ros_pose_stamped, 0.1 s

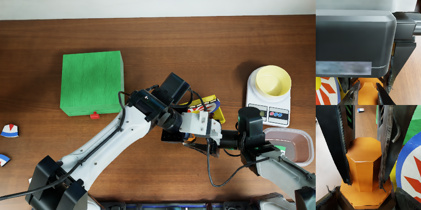R 220 -48 115, 16 94 -31, 98 -18 -1, 47. L 221 -44 165, -10 -55 -83, -99 17 1, 18. Camera 28 40 906, 35 1 -94, -1 -100 -1
right_pose: {position: {x: 0.2200, y: -0.0482, z: 0.1148}, orientation: {x: -0.624, y: -0.516, z: -0.446, w: 0.381}}
right_gripper: {position: 0.0470}
left_pose: {position: {x: 0.2207, y: -0.0435, z: 0.1648}, orientation: {x: 0.617, y: -0.730, z: 0.185, w: 0.228}}
left_gripper: {position: 0.0176}

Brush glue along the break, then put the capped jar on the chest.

right_pose: {position: {x: 0.2209, y: -0.0476, z: 0.1163}, orientation: {x: -0.621, y: -0.517, z: -0.449, w: 0.381}}
right_gripper: {position: 0.0366}
left_pose: {position: {x: 0.2210, y: -0.0427, z: 0.1764}, orientation: {x: 0.617, y: -0.732, z: 0.183, w: 0.222}}
left_gripper: {position: 0.0044}
